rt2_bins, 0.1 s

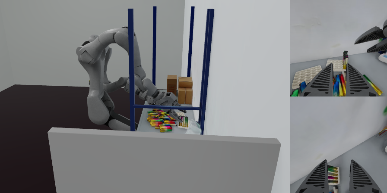R 619 -213 124, 73 16 -67, -28 -82 -50, 71. L 528 -69 115, 88 -26 -40, -27 -96 2, 39. Camera 527 -1767 824, -9 93 -34, 99 10 0

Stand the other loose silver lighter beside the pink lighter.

1 128 128 128 128 128 128 102 128 128 128 128 128 128 168
